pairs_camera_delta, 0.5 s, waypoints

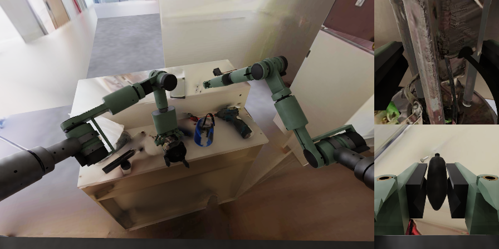R 102 -197 863, -37 -9 92, 88 -35 32, 17. L -75 104 833, 12 83 54, 88 -34 34, 58. Base. Head 0 48. Camera 709, 0 -67 -74

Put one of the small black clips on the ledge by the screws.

R: position x=+15 y=-17 z=+49 rotation rx=+0.3 ry=+0.0 rz=+0.3 grip=-17 | L: position x=+0 y=+0 z=+0 grip=-42 | base forward=+0 left=+0 turn_left=+0.0
